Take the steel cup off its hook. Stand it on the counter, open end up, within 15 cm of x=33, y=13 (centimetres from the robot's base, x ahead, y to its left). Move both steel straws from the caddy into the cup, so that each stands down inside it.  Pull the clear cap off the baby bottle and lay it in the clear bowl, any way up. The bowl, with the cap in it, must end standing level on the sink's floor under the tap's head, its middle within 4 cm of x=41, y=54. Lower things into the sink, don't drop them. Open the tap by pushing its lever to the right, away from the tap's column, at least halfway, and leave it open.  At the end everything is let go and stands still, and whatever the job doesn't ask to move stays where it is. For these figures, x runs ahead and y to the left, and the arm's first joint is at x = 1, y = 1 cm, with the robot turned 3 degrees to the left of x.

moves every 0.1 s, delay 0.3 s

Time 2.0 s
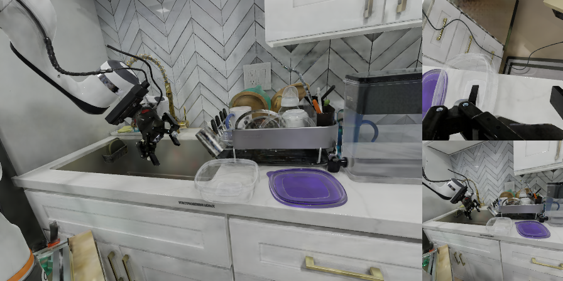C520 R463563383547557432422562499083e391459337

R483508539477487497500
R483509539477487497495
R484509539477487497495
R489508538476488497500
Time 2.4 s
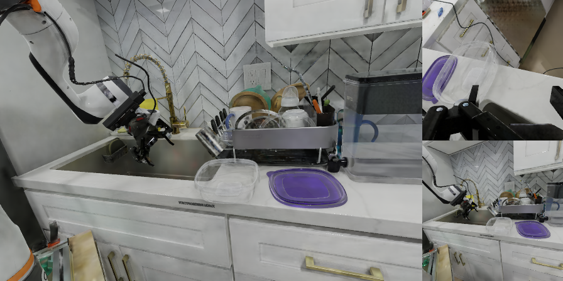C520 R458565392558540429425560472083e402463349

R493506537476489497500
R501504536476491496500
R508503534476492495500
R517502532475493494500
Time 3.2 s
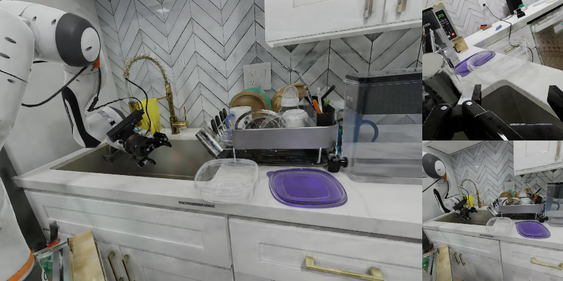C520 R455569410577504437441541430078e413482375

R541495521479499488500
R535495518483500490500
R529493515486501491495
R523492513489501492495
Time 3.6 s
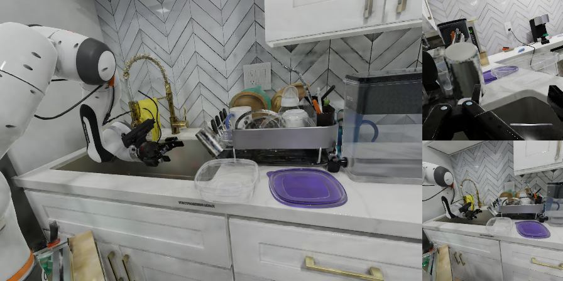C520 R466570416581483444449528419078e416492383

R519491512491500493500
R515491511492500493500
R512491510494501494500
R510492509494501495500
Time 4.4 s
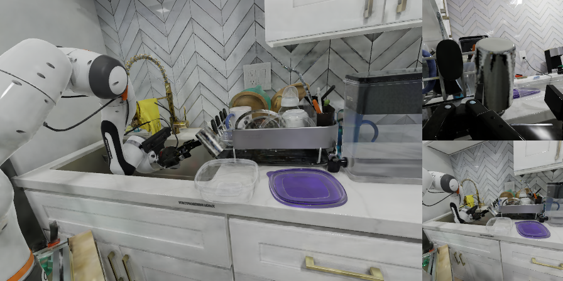C520 R481570419579464450453517414073e420501388

R504493507497501496500
R502494507498501497500
R500493507498501497500
R499493506498500497500
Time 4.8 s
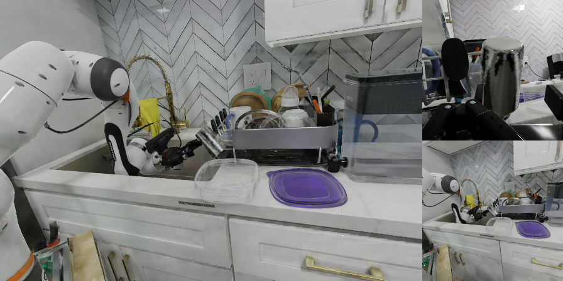C520 R484570420578461451453516413073e420503389

R499493506498500497500
R499493506498500498500
R499495505
R499496503
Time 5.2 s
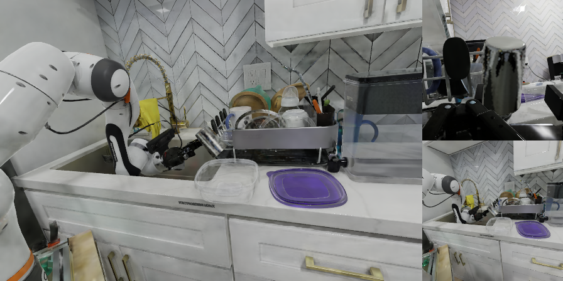C520 R484570420578460451453515413073e420503389

R500498501
hold
hold
hold
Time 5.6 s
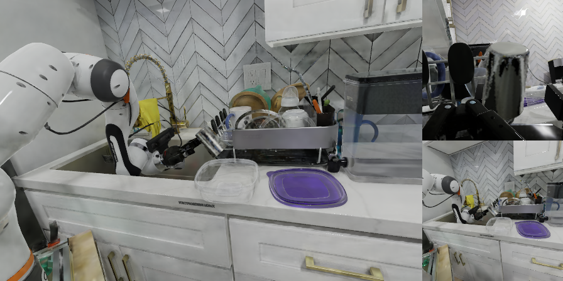C520 R484568422577458452453515413073e420504390

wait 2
R507496496
R515492492
R520490489501499500500
R522488487
R521489487501498502500
R516491489501497503500
R513493490501497503500
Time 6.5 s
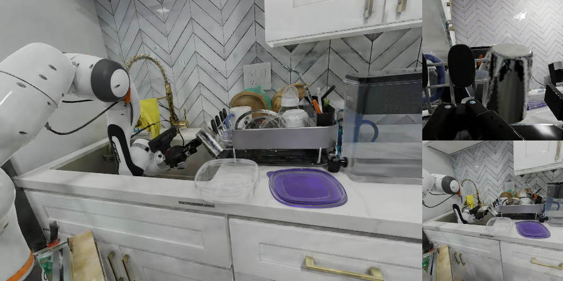C520 R487567420575456451453515413073e420503389

R511494491501497504500
R511494491501497504500
R512494490501496504500
R513494490501496504500
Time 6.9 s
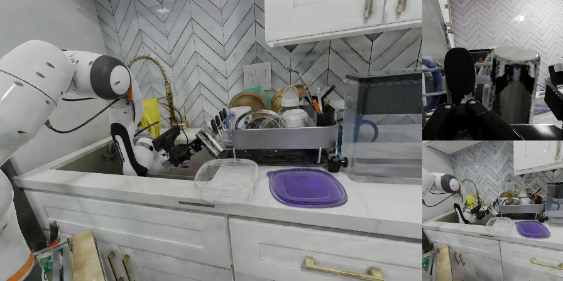C520 R490565419575455451453516413073e422502388

R513494489501497504500
R511495491501497504500
R508496492501497504500
R506498494501497504500
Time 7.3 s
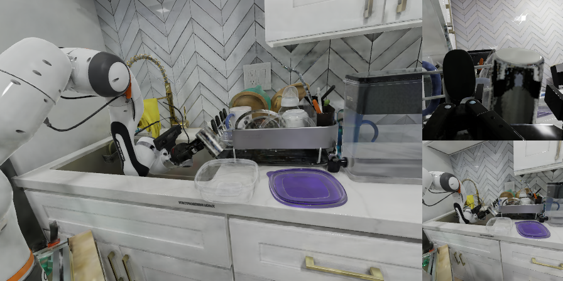C520 R492563418575455452454516413073e422501387

R505498494501497504500
R505499494501498504460
R505499494501498504460
R504498495501498503460
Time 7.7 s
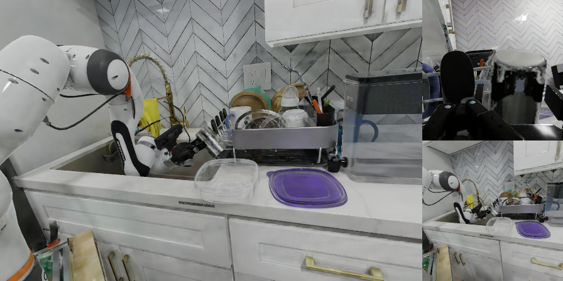C520 R493563417576455452454516412073e422499386

R503498496501499502460
R502498497501499501460
R502499497501500500460
R502499498501501499460
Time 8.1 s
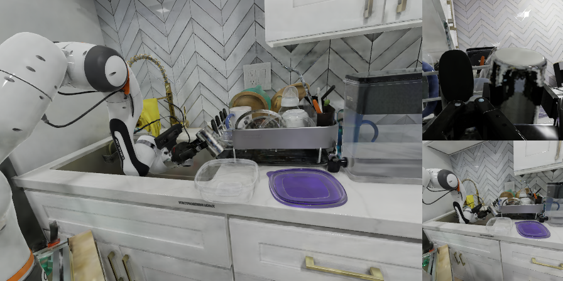C520 R494563416578458454456515412060e422497385

R502499498
R502499498
R502499498
R502499498
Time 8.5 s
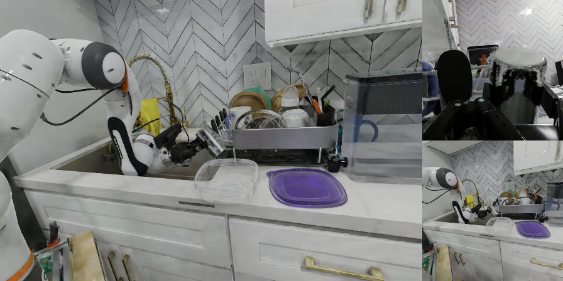C520 R494563416579458454456514411060e421495384

R502499498
R502499498
R502499498
R502499498
R502499498
R502499498
R502499498
R502499498
R494487500
R486476502
R476460505
R468447507
R462437506500502498490
R458432505501502496490
R461445500504500492490
R464462495506499490490
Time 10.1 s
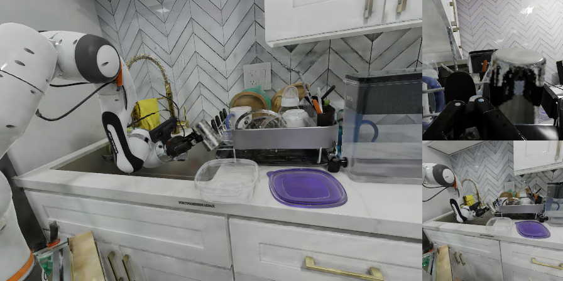C520 R490555418579460455457515411060e419491382

R471482490509497485490
R476497487513496481490
R479505486515495479490
R480508487516495478490
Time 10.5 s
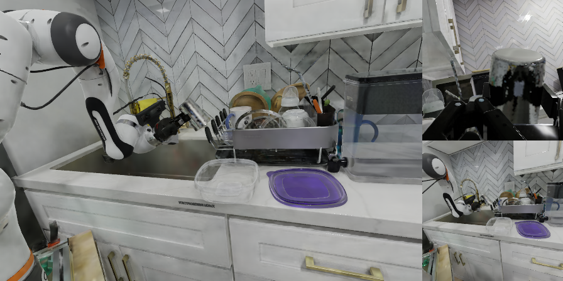C520 R482538419578457454460522411060e413483377

R480509489516496477490
R479510490516496476490
R479510491517496476490
R479510493517496475490
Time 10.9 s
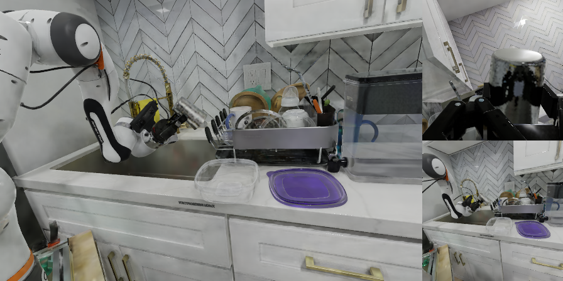C520 R479537414572450452473543414059e413483377

R479510494518496475490
R479510495518496475490
R478511495517496475490
R477511495517496475490
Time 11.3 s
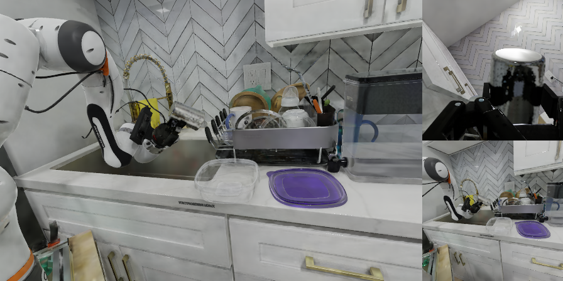C520 R476538409564444448490561421059e414487380

R477511495517496475490
R477510496517496475490
R477510496516496475490
R477510496516496475490
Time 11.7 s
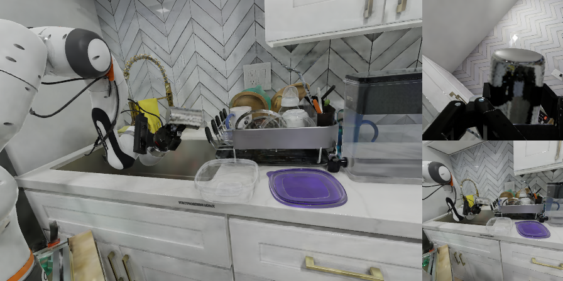C520 R474539405557441443507573432059e415490383

R477510497516496475490
R476510497516496475490
R476510497516496475490
R476510497516496475490
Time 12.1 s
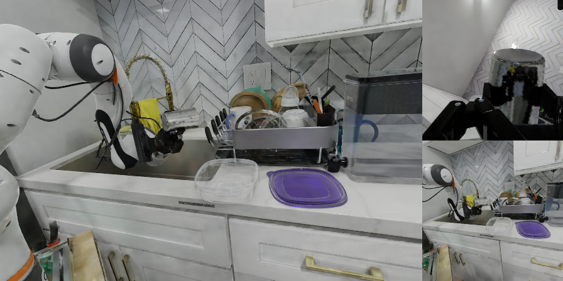C520 R472540401548441435530580449059e415492384

R476510498515497475490
R476510498515497475490
R477511498515497475490
R477512499515497475490
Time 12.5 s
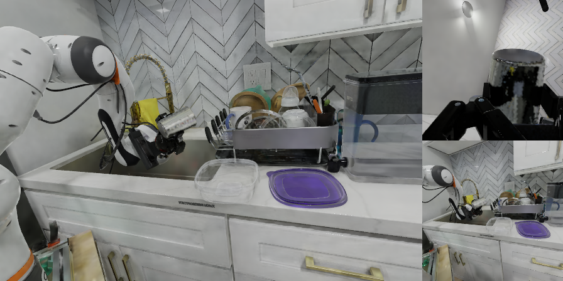C520 R469542396540444427550580466059e415494385

R479515499515497476490
R480517499515497476490
R482520499516498477490
R483522499516498477490
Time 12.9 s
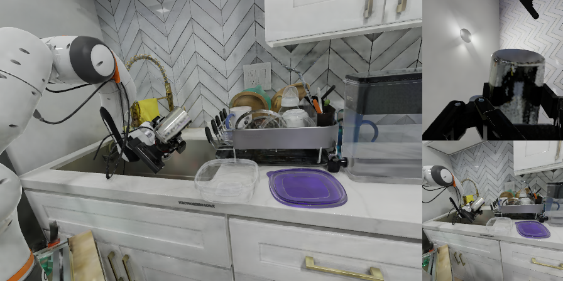C520 R467543393532448421566572479059e415494386

R484524500516499477490
R484525500517499477490
R485526500517500477490
R485527500517501477490
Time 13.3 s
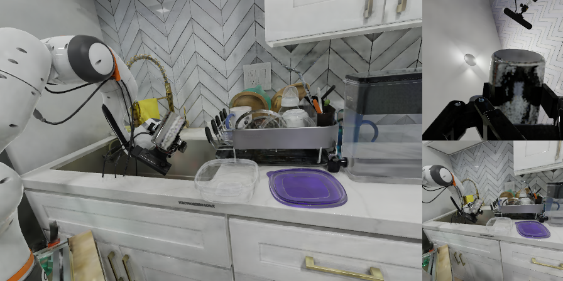C520 R464546389525455414581558493059e414494386

R486528500517501477490
R487528500517502477490
R487528499517502478490
R487527499517502478490
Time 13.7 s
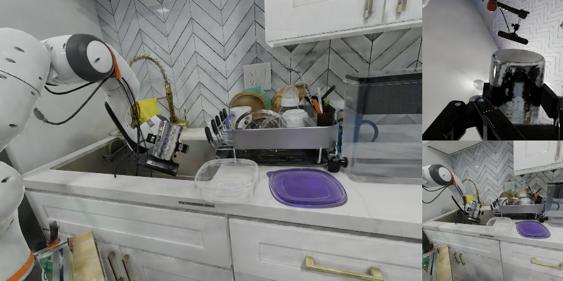C520 R463553386517466407592540503059e414494386

R486526500516502480490
R486525500515502481490
R486518502510501487490
R486516502506501490490e485501506
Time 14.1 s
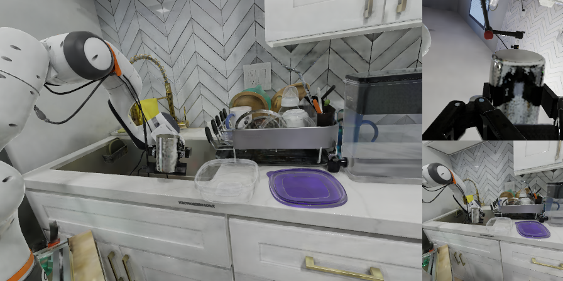C520 R463561383511480403598519507059e415493385

R486516502504501493490e483504509
R486516502503501494490
R487512504501501496490
R487511504500501497490
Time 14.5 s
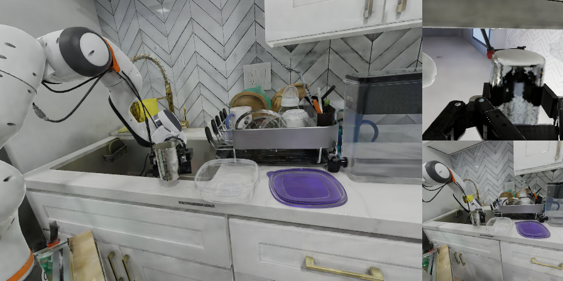C520 R463568382508491401600504507059e414492384

R488512505e484511512
R489513505e483513514
R489514506
R489515508
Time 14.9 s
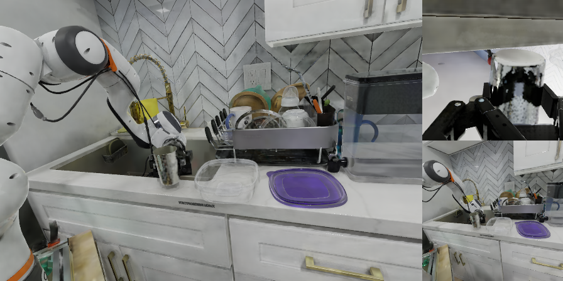C520 R462570381508493401600502508059e412492385

R489513508
R490510508e486515514
R490507508e487513512
R490505508
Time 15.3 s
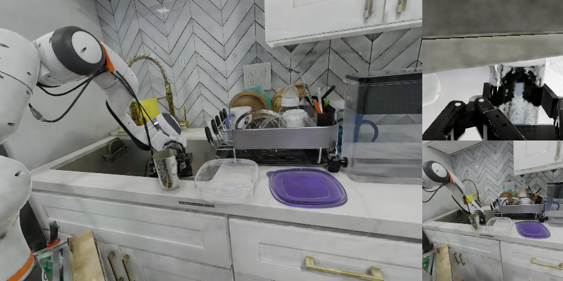C520 R462572381508494400600500508059e410492386

R490505509
R491505509
R493504508
R496503507
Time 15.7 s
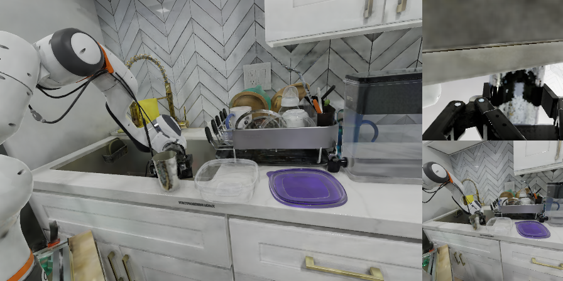C520 R461573380507494400600500507059e408494388

R498501506
R499501504
R499501502
hold
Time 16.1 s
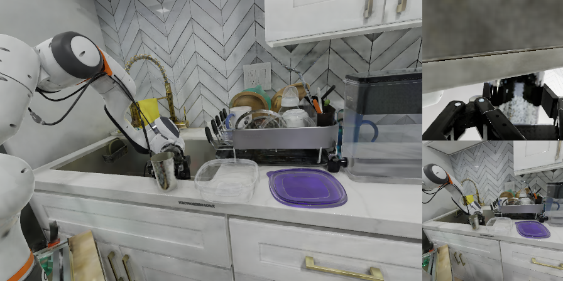C520 R460574382508492401600500508059e406495389

hold
hold
hold
R500501499501500500529
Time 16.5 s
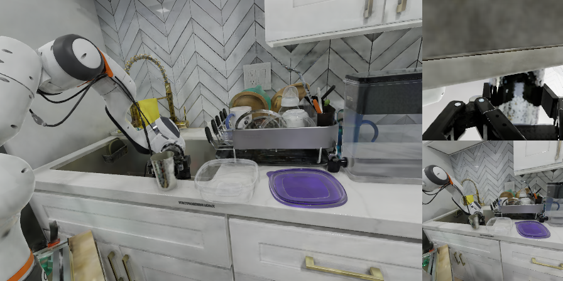C520 R459574383507492401600500507059e406496390

R500501499501500500529
R500501499501500500529
R501501499501500499522
R501500499501499499513
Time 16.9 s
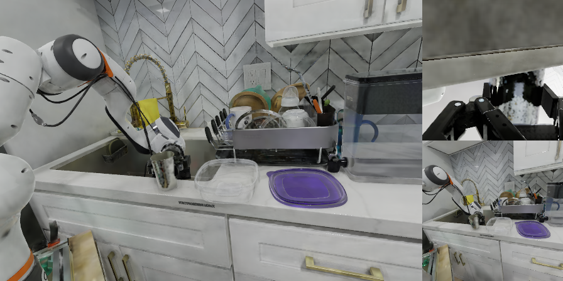C520 R459574383507492401600500507063e406496390

hold
hold
hold
hold
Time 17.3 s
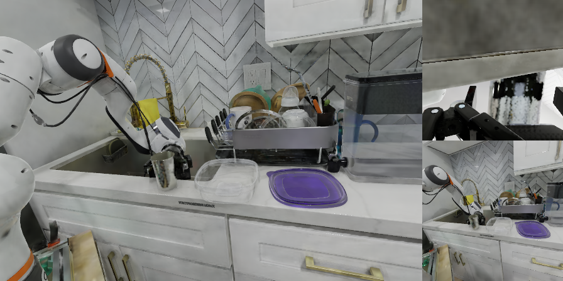C520 R459575383506492401600501506089e406496390

R501498499
R501498499
R501498499
R501498499
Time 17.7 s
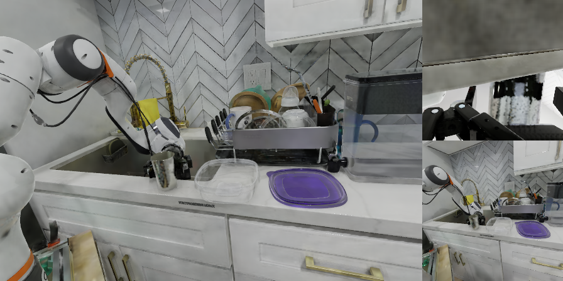C520 R459575383507492401600500507089e406496390

R501478510503493501500
R501458521505487502500
R507442529507483506500
R510433531508482510500
R521432526506485517500
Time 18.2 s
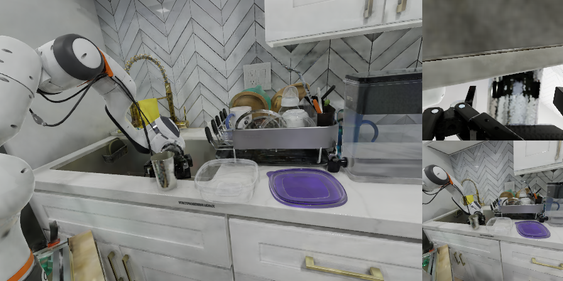C520 R460574384509493401600499509089e406495389

R531436520504488522500
R541442517502491525493
R547447518501492527493
R550451521501492528492
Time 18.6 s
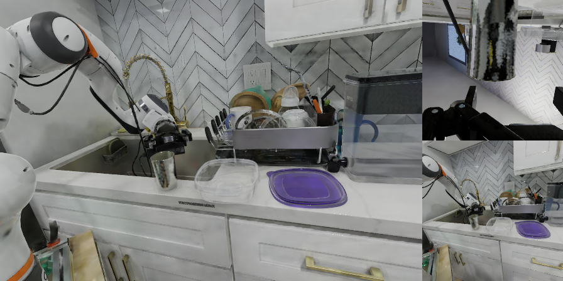C520 R466553395527506404596507528089e403483380

R551453524502492528500
R549455526501491528495
R548456527501490527500
R546459526500489526495
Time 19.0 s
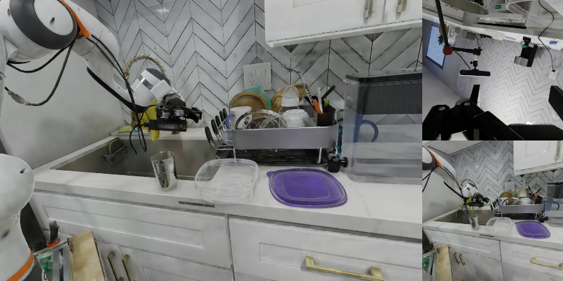C520 R479539399531516406590526535080e405478374

R545462525500488525500
R543467524499486524495
R542471523499485523500
R541477521498483521500
